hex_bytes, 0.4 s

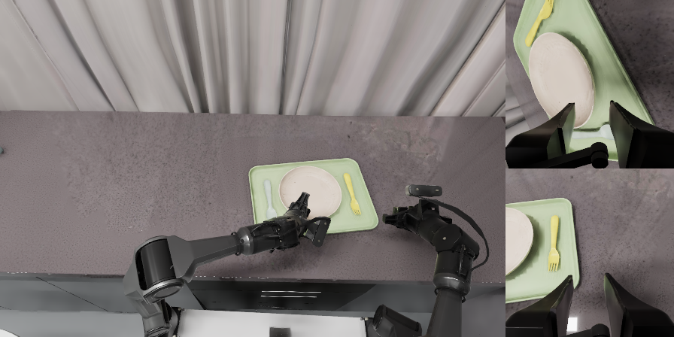R 403 747 373, 2 72 69, 100 1 -3, 33. L 123 795 374, 27 81 52, -39 59 -71, 39. Camera 878, 0 83 56, 100 0 0

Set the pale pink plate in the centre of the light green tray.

800800800800800800A7F8047A57468218008019A9
